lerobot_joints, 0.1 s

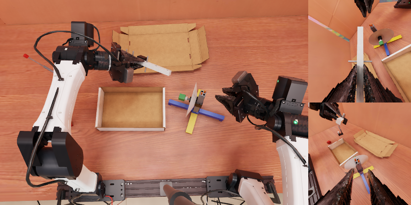R joints -12 60 54 -47 -49 -39, 273 -183 253, 57 63 -53, 71 -70 -8, 29. L joints -4 102 90 -52 64 113, 383 73 273, 13 -91 -39, -66 22 -72, 14. Camera 38 30 885, 33 0 -95, -3 -100 -1
{"right_j1.pos": -12.2, "right_j2.pos": 59.9, "right_j3.pos": 53.7, "right_j4.pos": -47.2, "right_j5.pos": -48.7, "right_j6.pos": -38.9, "right_grip.pos": 32, "left_j1.pos": -3.6, "left_j2.pos": 102.2, "left_j3.pos": 89.7, "left_j4.pos": -51.7, "left_j5.pos": 64.3, "left_j6.pos": 113.3, "left_grip.pos": 15}

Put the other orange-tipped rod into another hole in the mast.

{"right_j1.pos": -27.0, "right_j2.pos": 65.9, "right_j3.pos": 44.2, "right_j4.pos": -48.2, "right_j5.pos": -65.3, "right_j6.pos": -66.5, "right_grip.pos": 48, "left_j1.pos": -2.2, "left_j2.pos": 104.1, "left_j3.pos": 90.2, "left_j4.pos": -59.9, "left_j5.pos": 59.6, "left_j6.pos": 111.3, "left_grip.pos": 0}
